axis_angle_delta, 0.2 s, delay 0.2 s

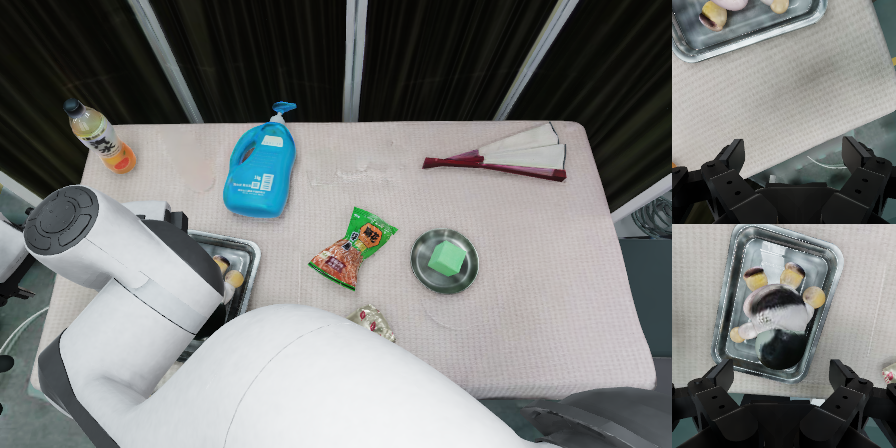R 310 232 175, 0 0 -100, 11 -99 0, 85. L 349 464 169, 0 0 -100, -92 40 0, 85. Camera 181 -10 849, 36 1 -93, 4 -100 1

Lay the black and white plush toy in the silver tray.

done
